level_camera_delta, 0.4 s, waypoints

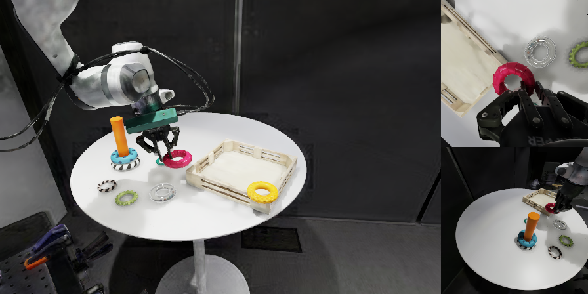R -175 413 685, 18 98 4, -96 19 -20, 27. Camera 520, 0 48 88, 100 0 0

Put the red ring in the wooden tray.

R561481485499482502474
